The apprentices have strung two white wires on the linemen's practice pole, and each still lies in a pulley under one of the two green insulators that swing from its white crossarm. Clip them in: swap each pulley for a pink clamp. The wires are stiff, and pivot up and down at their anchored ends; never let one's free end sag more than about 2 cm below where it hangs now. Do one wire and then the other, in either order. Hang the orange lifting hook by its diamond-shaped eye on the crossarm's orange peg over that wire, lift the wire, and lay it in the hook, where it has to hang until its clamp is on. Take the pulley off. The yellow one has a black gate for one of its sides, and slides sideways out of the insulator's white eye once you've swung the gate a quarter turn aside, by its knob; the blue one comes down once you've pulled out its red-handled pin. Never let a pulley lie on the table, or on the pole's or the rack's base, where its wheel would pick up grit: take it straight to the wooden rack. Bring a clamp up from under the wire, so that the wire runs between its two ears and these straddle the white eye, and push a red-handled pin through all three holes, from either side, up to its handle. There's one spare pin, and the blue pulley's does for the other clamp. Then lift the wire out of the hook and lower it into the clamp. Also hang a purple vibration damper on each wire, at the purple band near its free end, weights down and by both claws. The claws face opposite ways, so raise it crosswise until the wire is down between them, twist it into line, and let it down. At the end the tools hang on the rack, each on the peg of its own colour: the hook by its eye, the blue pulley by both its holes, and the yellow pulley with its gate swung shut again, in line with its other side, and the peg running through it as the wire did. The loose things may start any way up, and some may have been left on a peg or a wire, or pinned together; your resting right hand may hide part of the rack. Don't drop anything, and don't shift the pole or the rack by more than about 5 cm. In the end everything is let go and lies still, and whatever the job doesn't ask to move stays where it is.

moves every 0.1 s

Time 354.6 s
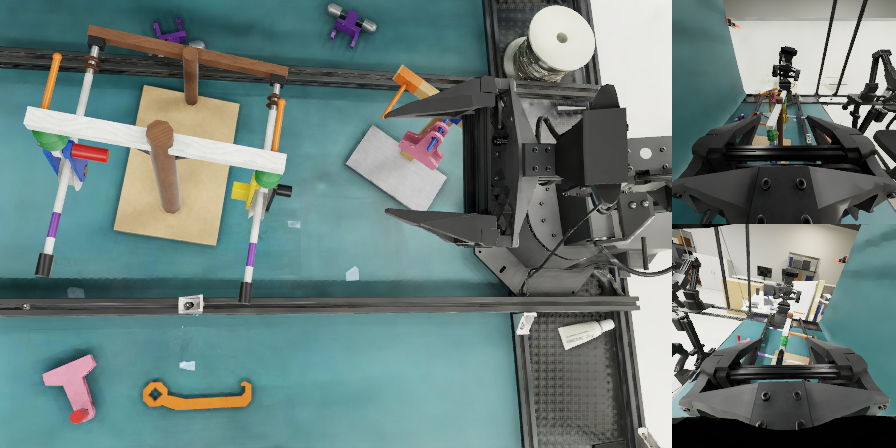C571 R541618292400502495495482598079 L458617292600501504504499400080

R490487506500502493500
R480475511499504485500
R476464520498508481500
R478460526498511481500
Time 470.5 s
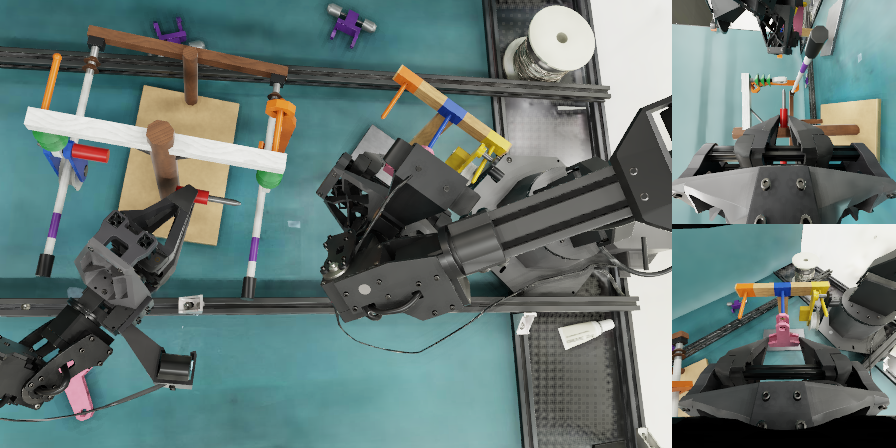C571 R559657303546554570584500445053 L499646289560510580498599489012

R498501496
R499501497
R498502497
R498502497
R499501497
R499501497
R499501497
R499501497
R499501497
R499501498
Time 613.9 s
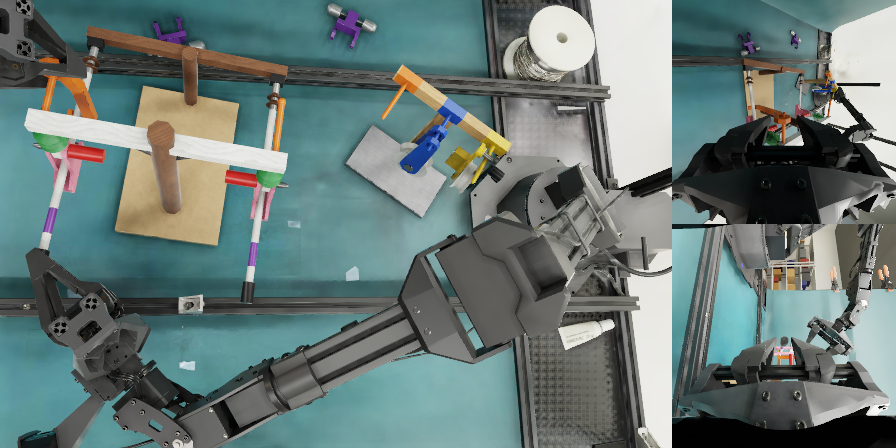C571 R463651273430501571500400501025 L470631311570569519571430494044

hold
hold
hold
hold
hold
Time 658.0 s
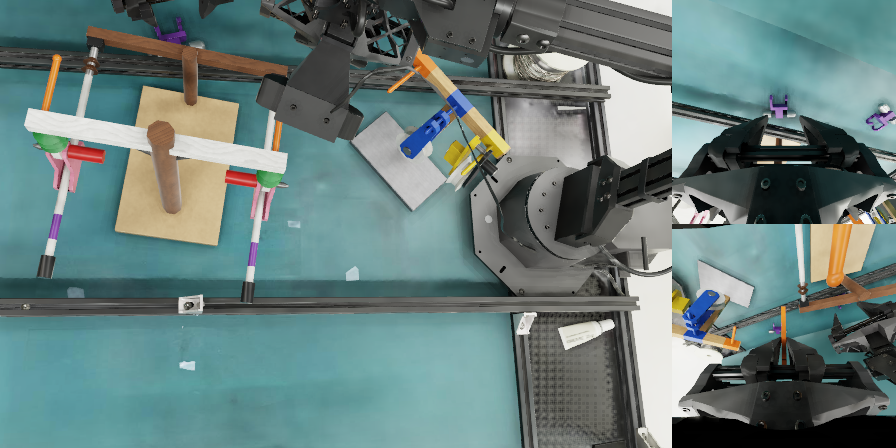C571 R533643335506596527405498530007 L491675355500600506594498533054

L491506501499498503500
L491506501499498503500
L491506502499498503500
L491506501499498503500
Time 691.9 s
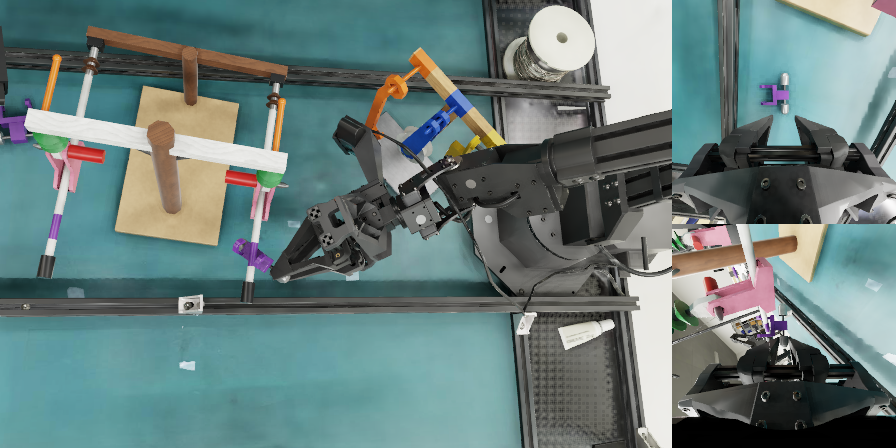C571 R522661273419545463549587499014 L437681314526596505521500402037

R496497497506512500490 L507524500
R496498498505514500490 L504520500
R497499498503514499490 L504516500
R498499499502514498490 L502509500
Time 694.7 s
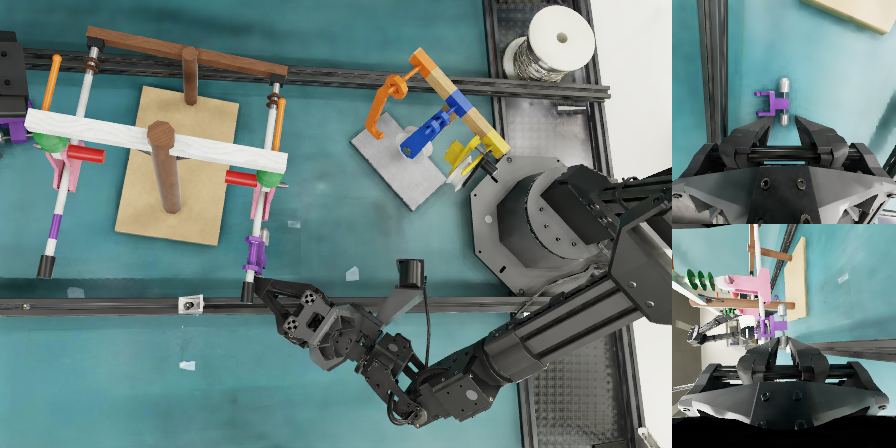C571 R517665271425532557534594492014 L439688314527596505521500402037

R499502499501498502490
hold
hold
hold
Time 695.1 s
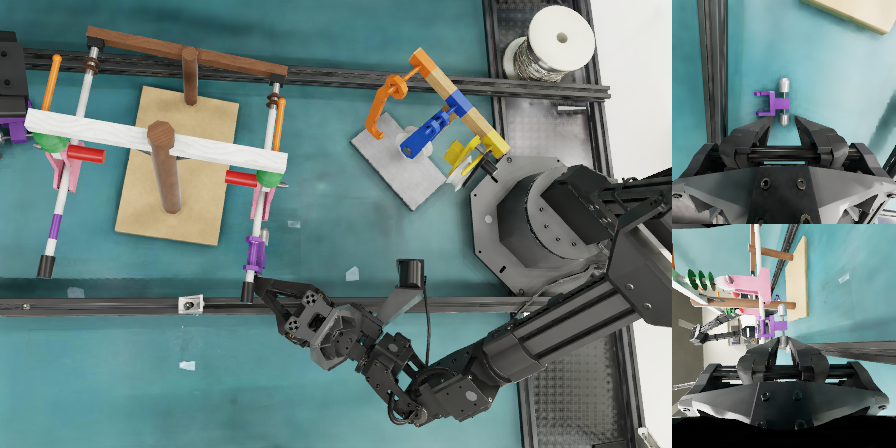C571 R517666271424531557534594493014 L439688314527596505521500402037

hold
hold
hold
hold
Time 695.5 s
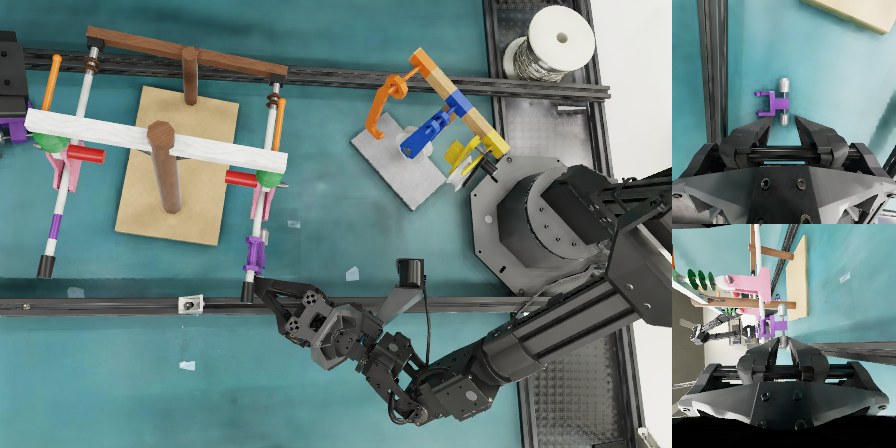C571 R517666271424531557533594493014 L439688314527596505521500402037

L499501499499500501470
L499501499499500501470
L499502498499500501482
L499501498499500501493
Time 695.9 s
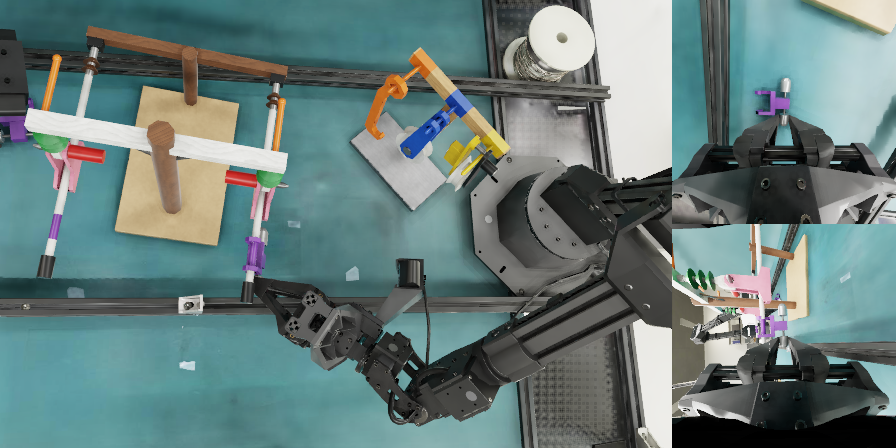C571 R517666271423531557533594494015 L439688315527596506521500402014

L499501498499500501493
L499501498499500501493
L499501498
L499501498
L499501498
L499501498
L499501498
L499501498
L499501498
L499501498
R500500500500500500514 L499487498
R500500500500500500513 L499472498
R500499500500501500510 L505468495501503497490
R500497502 L511471492502506494490
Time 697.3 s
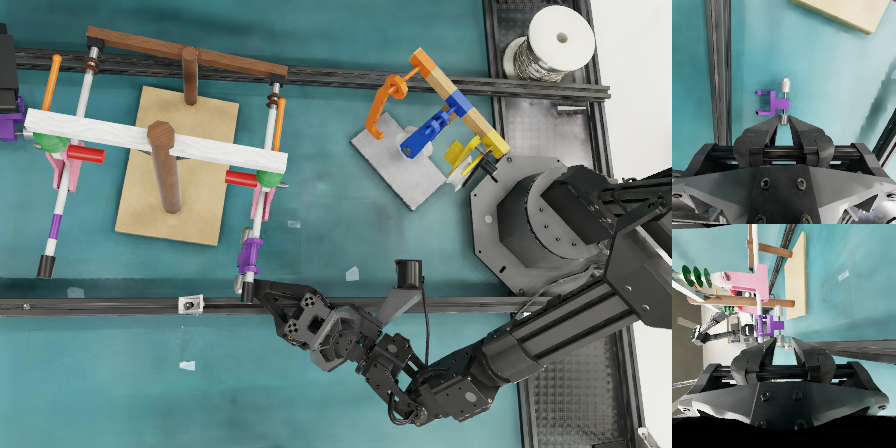C571 R517667271423532556534594494026 L438682313526597503519498402014

R511493495 L518485482502512490490
R521489487 L523495474503516487490
R529484480 L524499469503517486490
R531481480 L523499468503517486490
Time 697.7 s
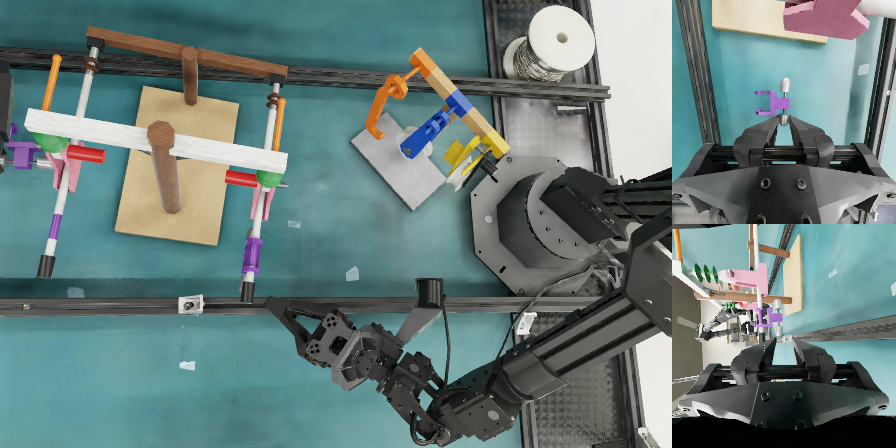C571 R523665265423532556534594494026 L445681304539592500499500400014

R521485491 L524494468503517485490
R509489499 L524492468502516485490
R502492505 L524489468503516486490
R501492506 L523487468503515486490
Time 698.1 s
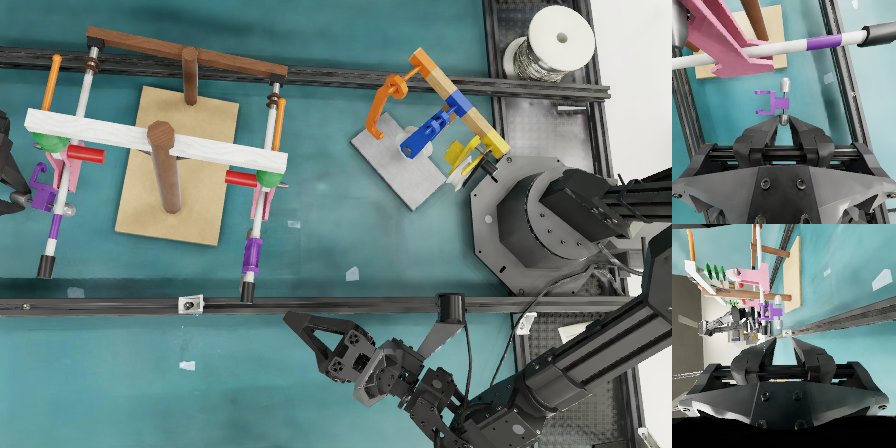C571 R527664262423532555534594494026 L452679292553584493477507403014

R500492507 L518488470505515489490
R500492506 L513490473506514491490
R500492506 L510490476508514491490
R500492506 L510489476510515490490
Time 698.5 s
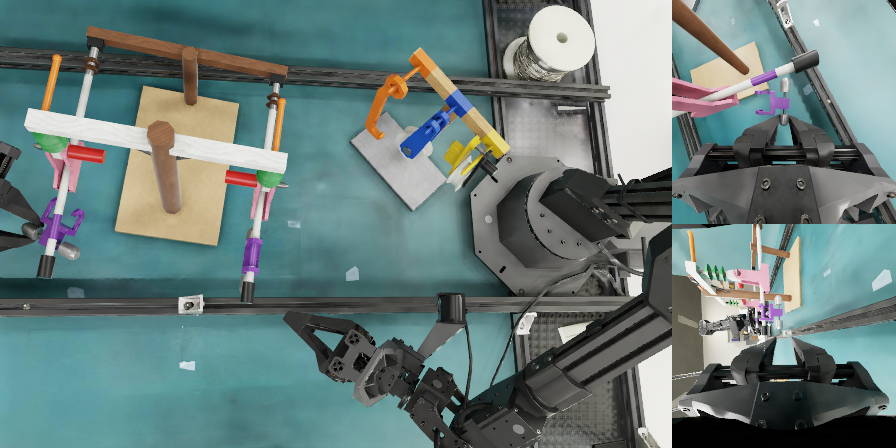C571 R527664262423532555534594494026 L457676283561579489460519411014

R500493506 L508491482513513491490
R500493506 L506493488515510492490
R500493506 L507493495518506492490
R500493506 L508492498519503492490
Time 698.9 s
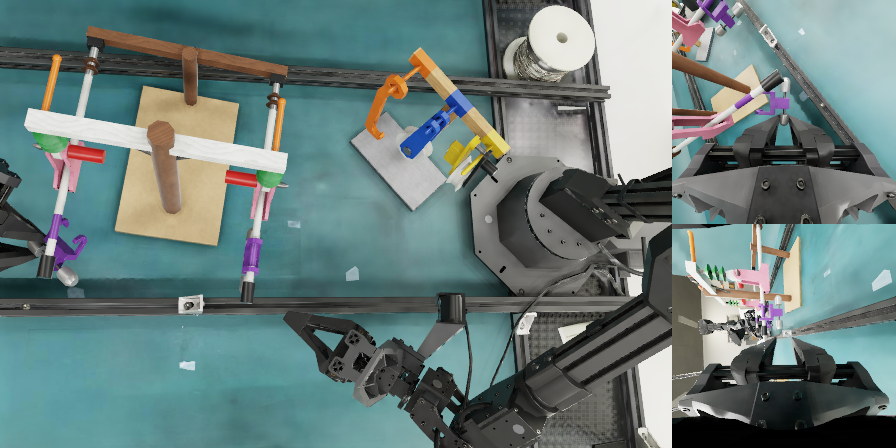C571 R527663262423532556534594494026 L459674280568573496451541423014

R500493506 L502496502520499497490
R500494505 L496501505520496501490
R499496504 L493502507519495503490
R499498503 L492501507519495503490
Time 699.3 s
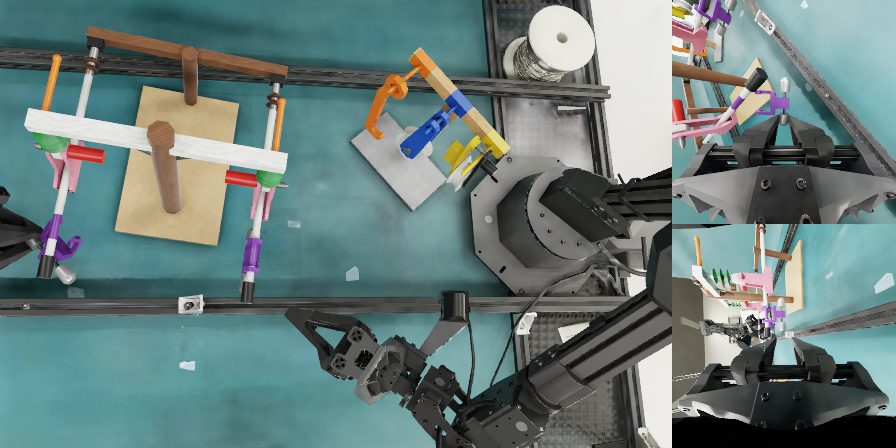C571 R527662263423531556533594494026 L457675282567572517452560436014

R499499502 L493498506520496503490
L493495505520496503490
L494492503520497502490
L494490503520497501490
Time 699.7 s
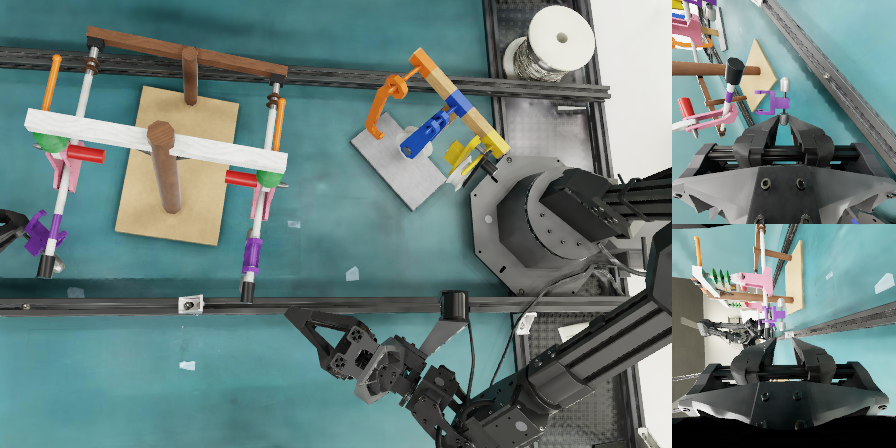C571 R527662263423531556533594494026 L452675285562568539450573453014

L495487501520497500490
L496485500520497499490
L501485497517498498490
L505485496515499497490
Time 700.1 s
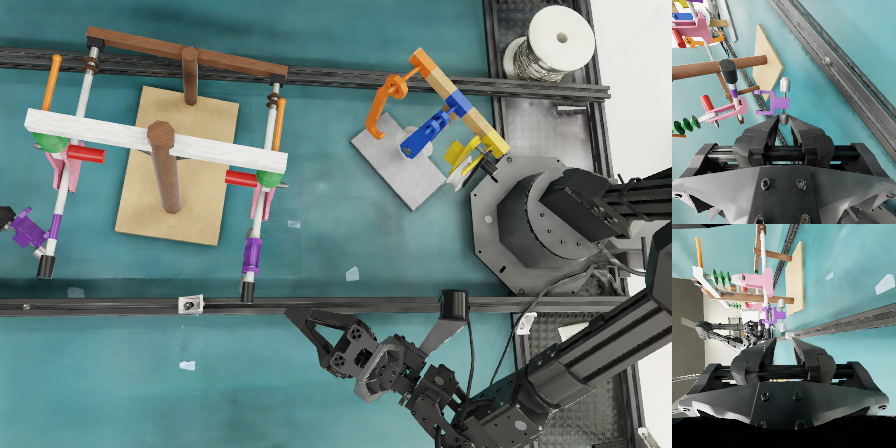C571 R527662263424531557533594494026 L450671287560557556451582471014

L510489495508500497490
L512493495503500498490
L513494495
L513495497
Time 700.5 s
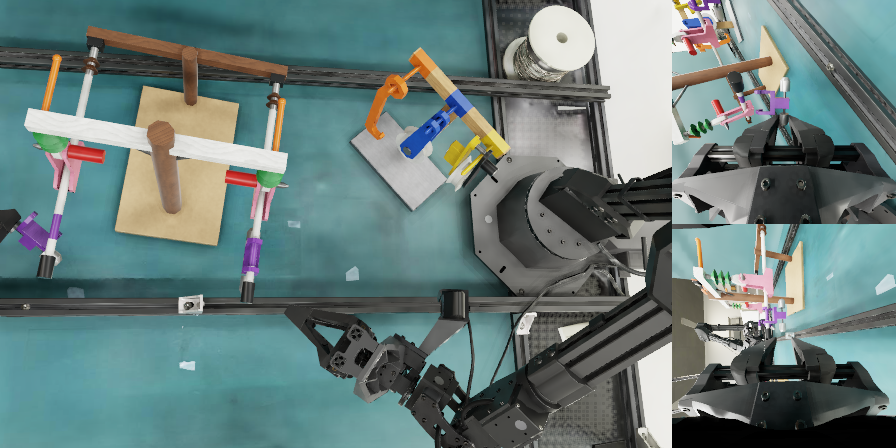C571 R527662263424531557533594494026 L452669286560553559450583476014

L514495498498500497490
L512496497498500497490
L509496496498501497490
L506496496
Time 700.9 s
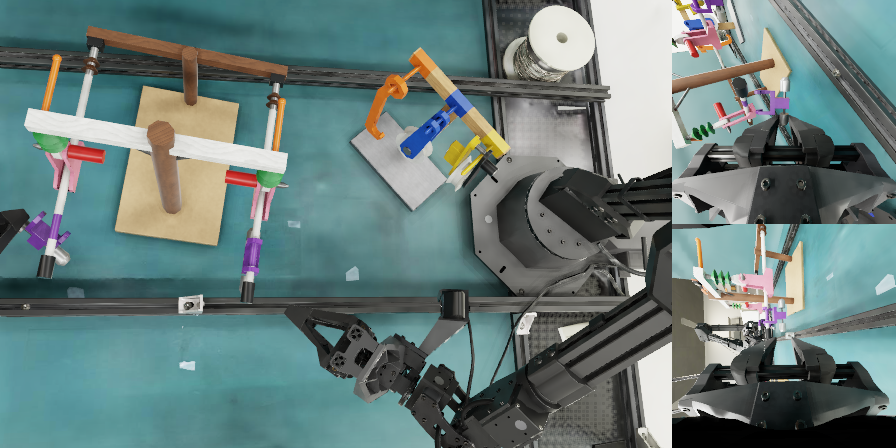C571 R527662263424531557533594494026 L454669286561553559451584476014

L506496496
L506496497
L505496497
L505496497
L505496497
L505496497
L505496497
L505496497
L504497498
L503497499
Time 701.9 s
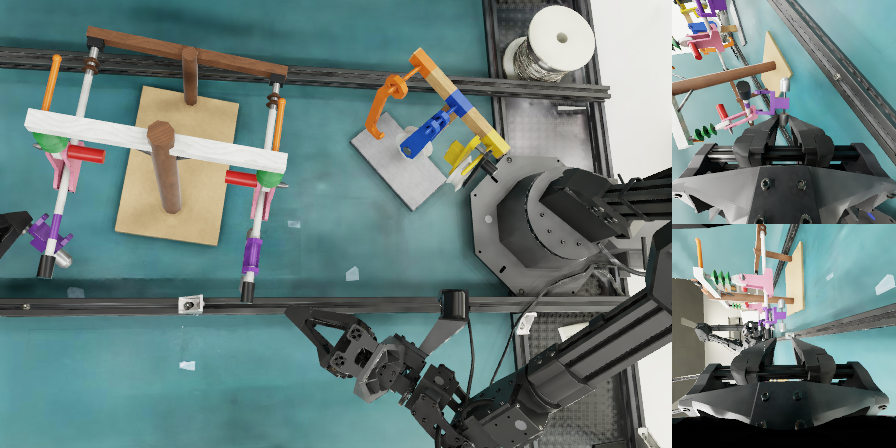C571 R527662263424531557533594494026 L455669285562553559452584476014

L502498499
L502498499
L502498499
L501498499
L501498500
L501498500
L501498499
L501498499
L501498500
L501498500
L501498499
L501498499
L501498500
L502496500501500497490
L502495500503500495490
L504491502508502492490
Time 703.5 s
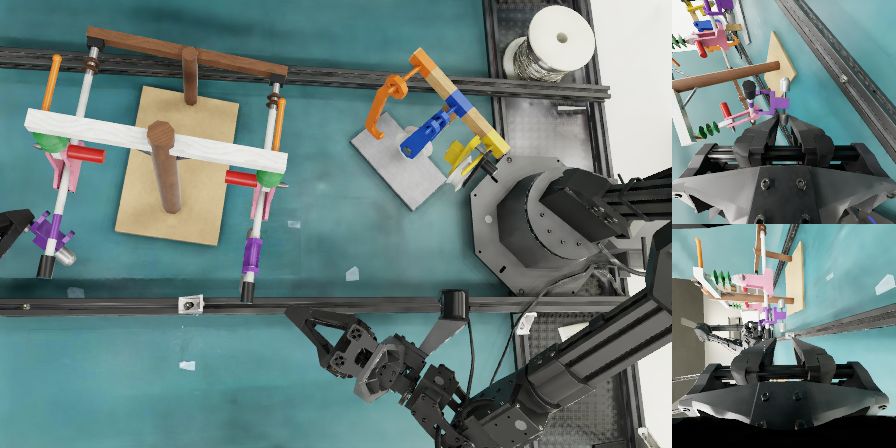C571 R527662263424531557533594494026 L456667286564549560456587477014

L506489503513504490490
L507487505516506489490
L506487506518506489490
L502492504512504493490
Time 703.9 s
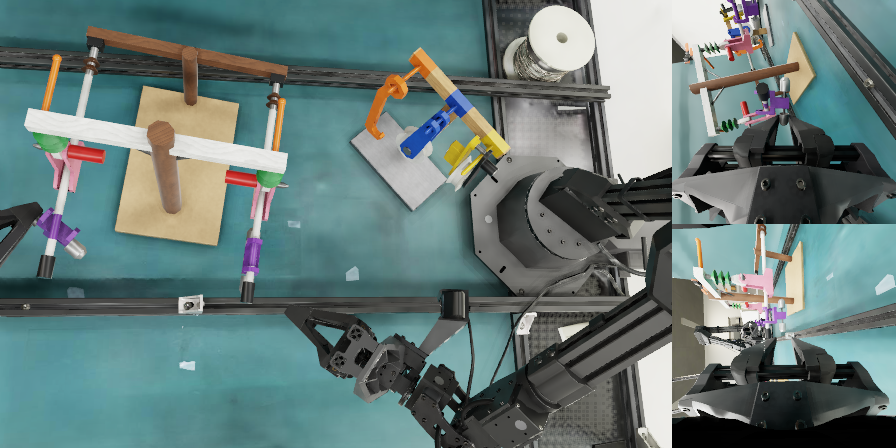C571 R527662263424531557533594494026 L459663287572530563467594493014

L499497502507503498490
L498500501503502500490
L497501501
L497501501
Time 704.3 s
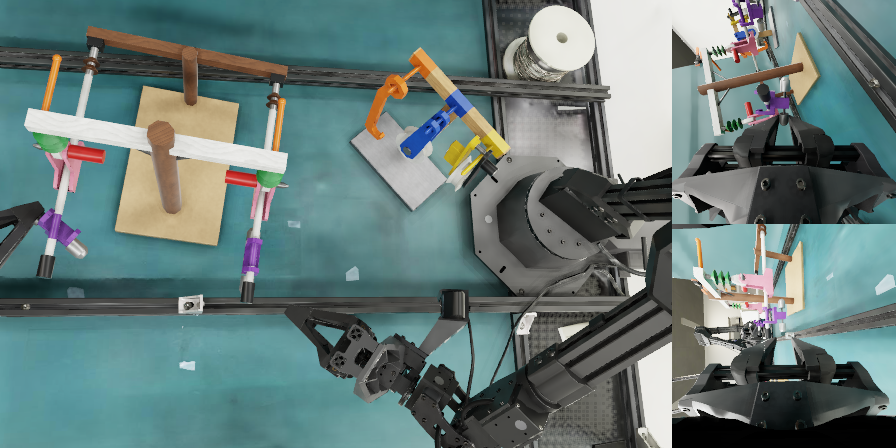C571 R527662263424531557533594494026 L460662287574527562469595496014

L497501502
L497501501
L497501502
L497501502
L497501502
L496501502
L496501502
L498501501
L498501501
L498501500
L498501500
L498501500
L498501501
L498500500
L498500500
L498501500
L498501500
L498500501
L498500501
L498500501
L499499501499505500490
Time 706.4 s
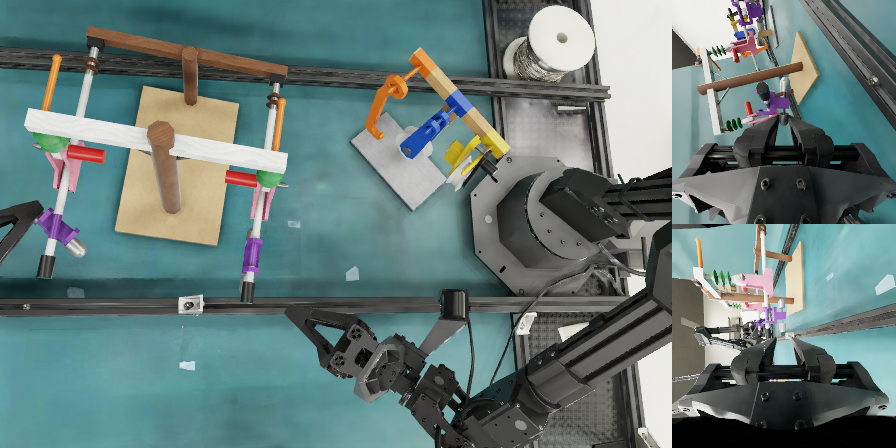C571 R527662263424531557533594494026 L460662287574526562469595497014

L499498501498509501490
L501498502496513501490
L502499504495515500490
L502500505494516500490
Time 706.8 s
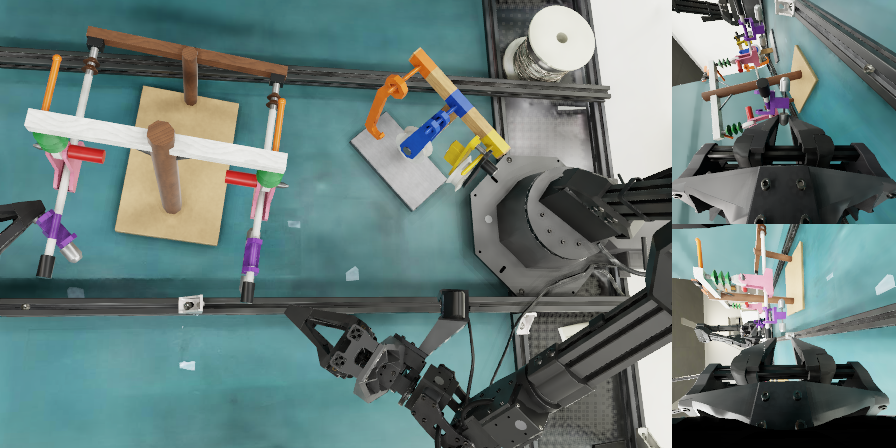C571 R527662263424531557533594494026 L460662287583529548467595498014

L502500504494516500490
L502500503495517501490
L503501503495517501490
L503501503495517501490
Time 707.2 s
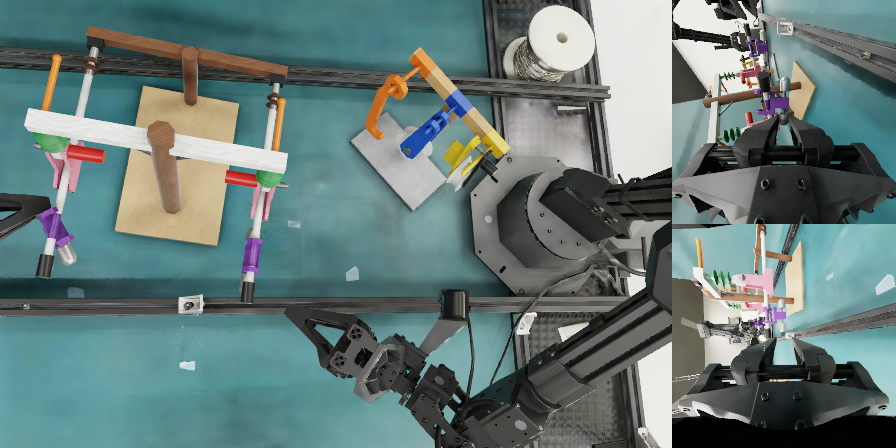C571 R527662263424531557533594494026 L462662288591532527467594498014

L503501503495517501490
L502502502496517501490
L502503502497517501490
L502503501497517501490
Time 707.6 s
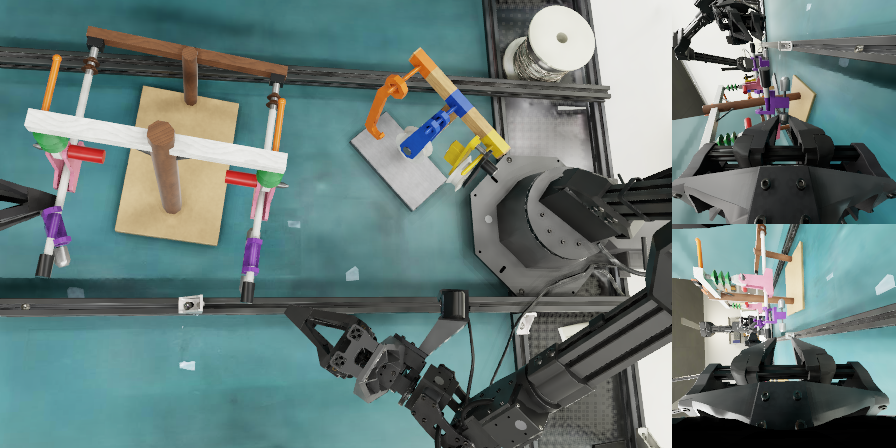C571 R527662263424531557533594494026 L463662289594534506466594498014

L502503501497516502490
L502502501497517501490
L503502501497517501490
L505501502497517500490
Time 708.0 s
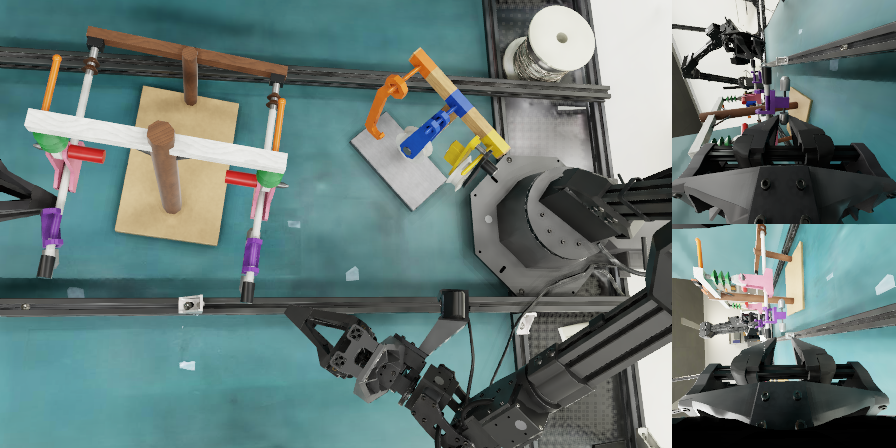C571 R527662263424531557533594494026 L463664289592535486464593499014

L506500501497518500490
L506500500496518500490
L506501501495517500490
L504502501497511499490
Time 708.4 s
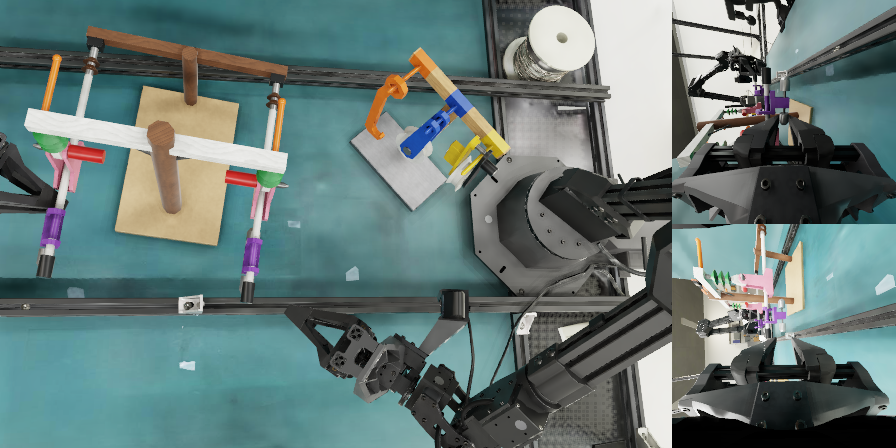C571 R527662263424531557533594494026 L465664288587534465464593501014

L502503501499505498490
L501504501
L500504501500500498490
L500505502
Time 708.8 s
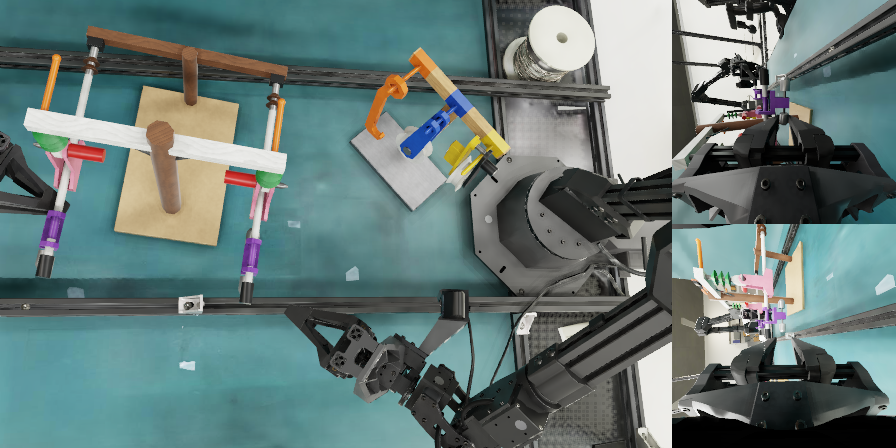C571 R527662263424531557533594494026 L465665288586533462466594503014

L500505502499499497490
L500504503
L500502503
L500501503
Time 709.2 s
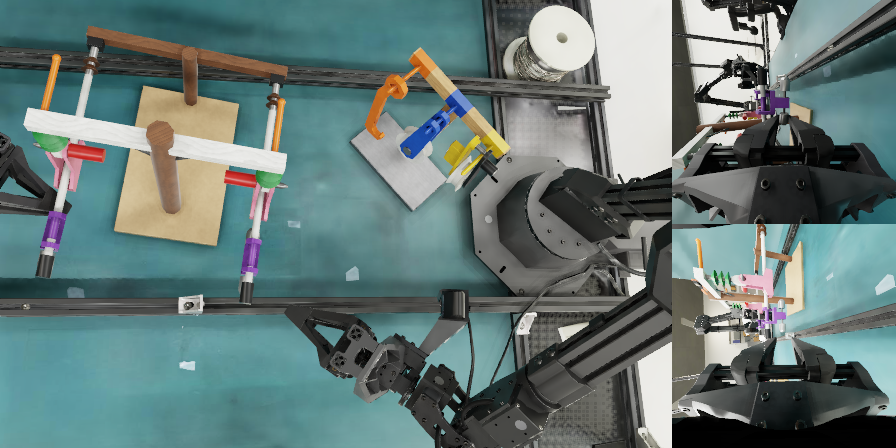C571 R527662263424531557533594494026 L465666288587530461468595503014

L499501503
L499501503
L499501503
L499501503
L499501502
L499501502
L499501502
L500501502
L500501502
L500501502
L499501502
L499501502
L499501502
L499501501
L499501502
L500501502
L500501502
L499502502
L499502502
L499501502
L499501502
L500501502
L500501502499498500514
L499501502499498501514
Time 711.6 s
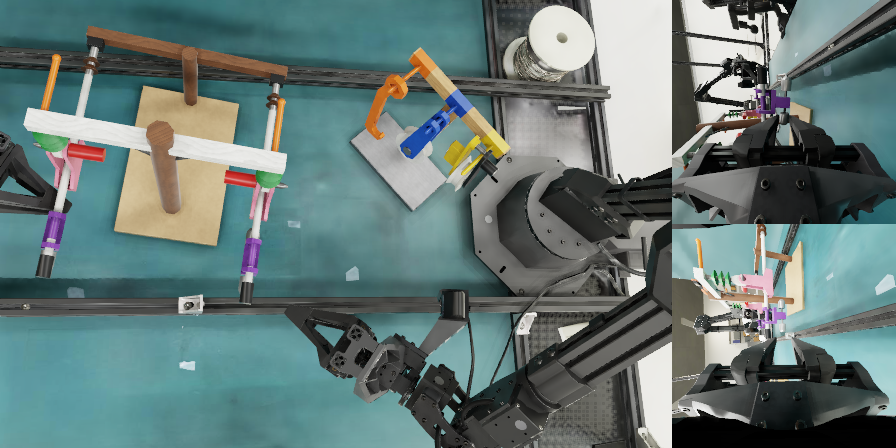C571 R527662263424531557533594494026 L465666288587530462468595502020

L499501501499499501511
L499501502
L499500502
L500500502
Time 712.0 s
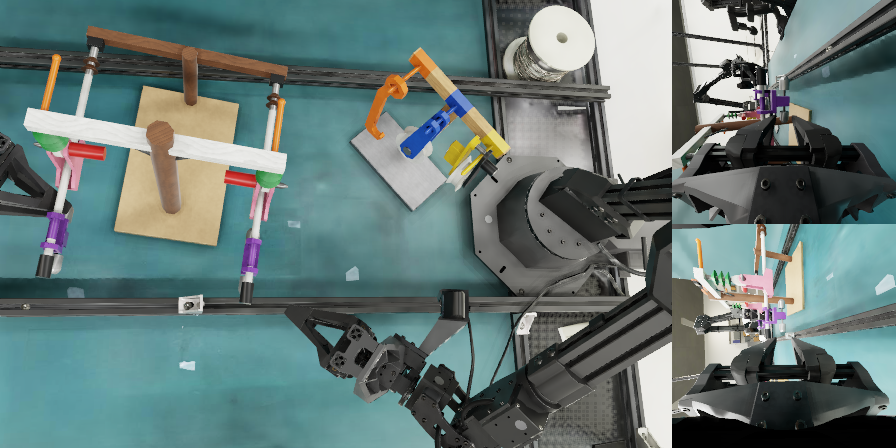C571 R527662263424531557533594494026 L465666288587531461468595503026

L500500503
L500500503
L500500503
L490497507
L482494510
L479492512
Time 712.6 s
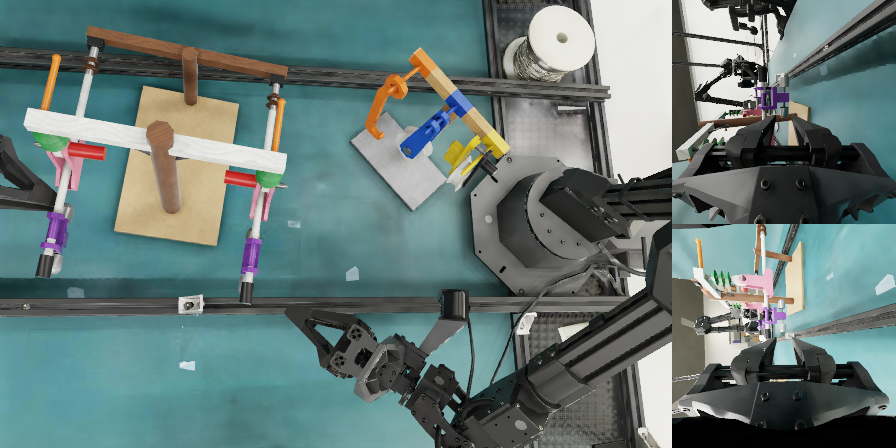C571 R527662263424531557533594494026 L462665290587531461467595503026

L486495507
L488497505
L489497504
L489496505
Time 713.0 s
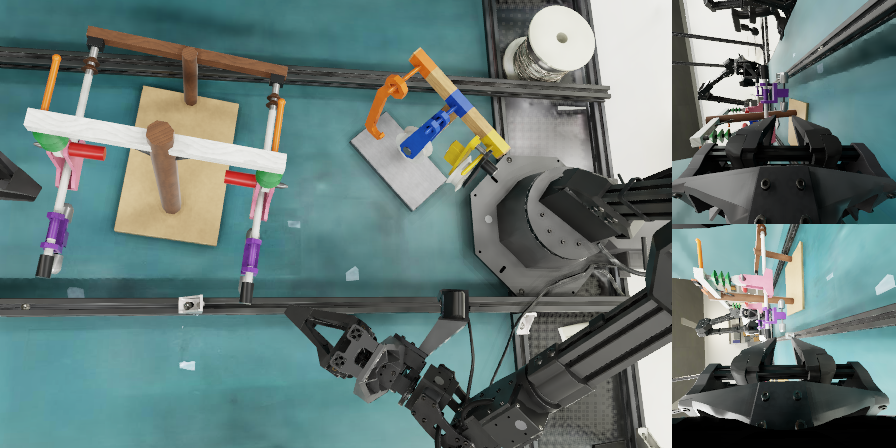C571 R527662263424531557533594494026 L457663292587531461468595503026

L490497505
L491497504
L492497504
L492497504
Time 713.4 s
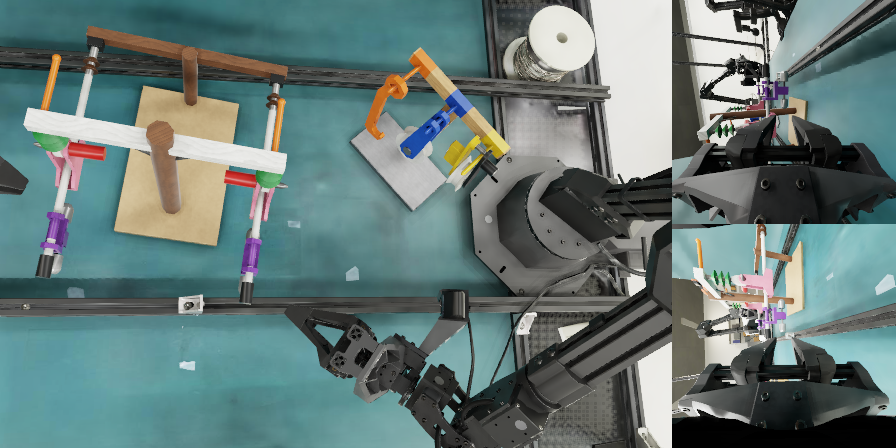C571 R527662263424531557533594494026 L454662293587531461468595503026

L492498504
L495499503
L498500502
hold
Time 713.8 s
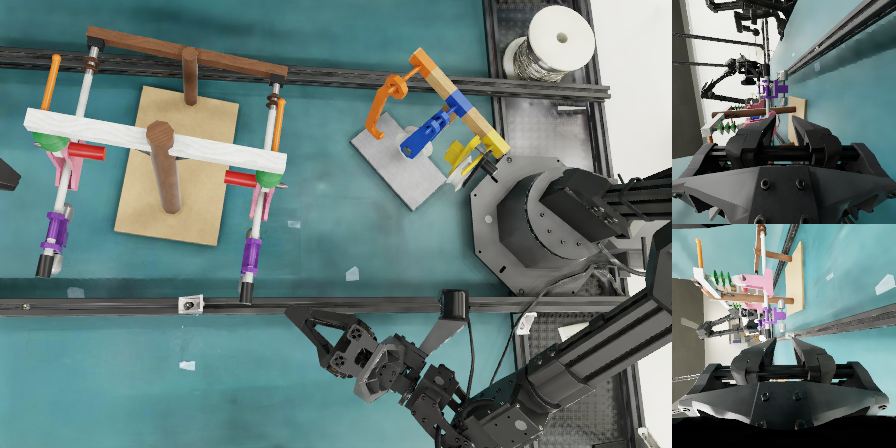C571 R527662263424531557533594494026 L453662294587531461468595503026

hold
hold
hold
hold
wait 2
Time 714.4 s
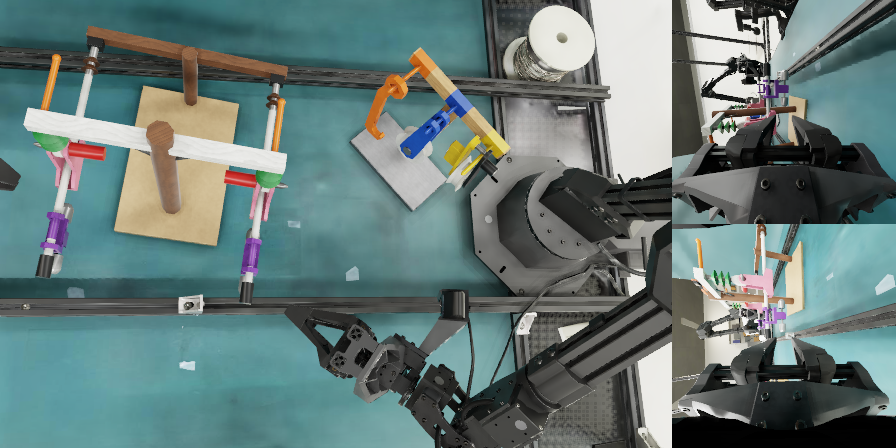C571 R527662263424531557533594494026 L453662294587530462468595502026

hold
hold
hold
hold
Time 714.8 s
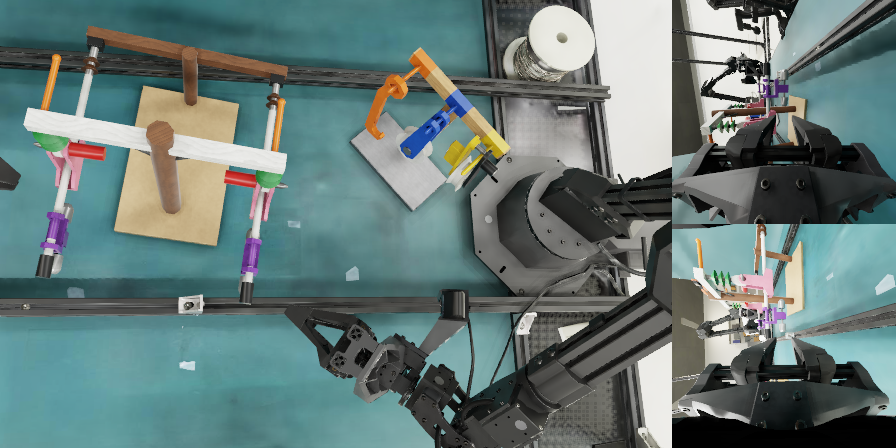C571 R527662263424531557533594494026 L453662294587530462468595502026

hold
